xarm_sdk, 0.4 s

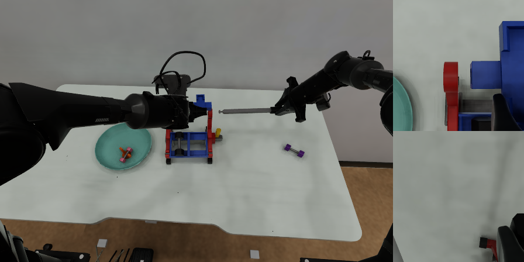R 473 -254 150, 19 38 -91, -97 -8 -24, 20. L 411 60 190, 66 5 -75, 8 -100 0, 27. Camera 10 -9 658, 58 3 -82, 6 -100 0
right.set_servo_cartesian([473.2, -253.6, 149.6, -165.4, 20.7, -80.0])
right.set_gripper_position(169)
left.set_servo_cartesian([411.3, 59.5, 189.9, 179.7, -41.6, 5.0])
left.set_gripper_position(227)

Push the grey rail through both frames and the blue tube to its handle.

right.set_servo_cartesian([470.6, -244.4, 139.0, -166.3, 21.3, -80.3])
right.set_gripper_position(0)
left.set_servo_cartesian([411.2, 59.6, 189.9, 179.7, -41.6, 5.0])
left.set_gripper_position(0)
